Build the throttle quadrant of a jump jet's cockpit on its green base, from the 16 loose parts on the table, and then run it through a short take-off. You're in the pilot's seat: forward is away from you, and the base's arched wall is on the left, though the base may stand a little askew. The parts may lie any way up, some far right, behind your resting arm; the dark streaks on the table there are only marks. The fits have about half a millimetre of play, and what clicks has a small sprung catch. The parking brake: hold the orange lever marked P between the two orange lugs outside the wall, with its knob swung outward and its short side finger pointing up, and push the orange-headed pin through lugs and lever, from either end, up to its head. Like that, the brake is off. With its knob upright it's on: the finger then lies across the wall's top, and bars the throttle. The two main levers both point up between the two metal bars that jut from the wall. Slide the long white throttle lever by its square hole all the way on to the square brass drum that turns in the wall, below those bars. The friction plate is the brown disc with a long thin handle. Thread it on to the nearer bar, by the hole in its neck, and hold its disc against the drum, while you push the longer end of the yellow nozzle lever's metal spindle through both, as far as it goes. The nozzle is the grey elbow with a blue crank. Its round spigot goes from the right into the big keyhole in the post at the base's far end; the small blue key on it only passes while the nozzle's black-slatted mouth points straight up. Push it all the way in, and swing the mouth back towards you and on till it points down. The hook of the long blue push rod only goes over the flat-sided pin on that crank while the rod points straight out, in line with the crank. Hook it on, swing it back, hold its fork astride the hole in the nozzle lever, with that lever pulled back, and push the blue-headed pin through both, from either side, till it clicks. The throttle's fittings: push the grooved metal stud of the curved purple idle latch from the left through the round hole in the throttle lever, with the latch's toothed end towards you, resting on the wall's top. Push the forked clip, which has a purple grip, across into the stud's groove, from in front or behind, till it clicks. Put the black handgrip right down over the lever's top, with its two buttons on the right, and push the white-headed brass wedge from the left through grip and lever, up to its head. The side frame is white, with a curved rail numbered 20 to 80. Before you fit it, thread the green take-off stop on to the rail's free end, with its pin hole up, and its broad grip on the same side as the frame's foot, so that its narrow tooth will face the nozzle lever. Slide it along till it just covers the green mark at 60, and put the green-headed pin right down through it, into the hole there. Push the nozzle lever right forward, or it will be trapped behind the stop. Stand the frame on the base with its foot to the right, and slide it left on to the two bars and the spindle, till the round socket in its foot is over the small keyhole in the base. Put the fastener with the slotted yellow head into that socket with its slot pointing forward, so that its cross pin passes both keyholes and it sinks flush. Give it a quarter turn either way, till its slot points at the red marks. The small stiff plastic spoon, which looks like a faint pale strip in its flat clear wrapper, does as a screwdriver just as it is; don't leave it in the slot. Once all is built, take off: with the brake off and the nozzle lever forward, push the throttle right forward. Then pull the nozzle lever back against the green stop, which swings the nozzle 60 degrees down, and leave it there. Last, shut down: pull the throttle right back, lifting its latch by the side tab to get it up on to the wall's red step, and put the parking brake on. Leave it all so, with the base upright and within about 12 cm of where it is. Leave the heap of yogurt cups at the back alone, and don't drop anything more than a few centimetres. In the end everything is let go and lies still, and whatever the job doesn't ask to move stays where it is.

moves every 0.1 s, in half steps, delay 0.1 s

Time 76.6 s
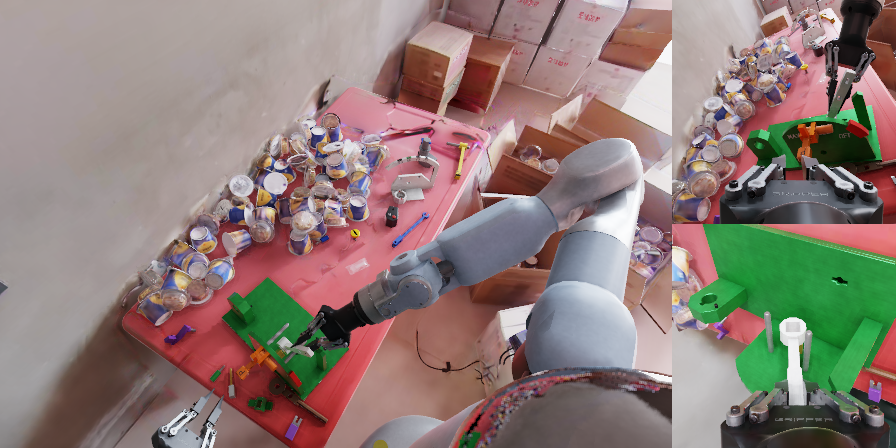C553 R477702315422558476559556443016e613617359 L448678291521551584577543454019e439608146

hold
hold
hold
R501502498
R501502498
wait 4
R498500496
R496500495
R494498491
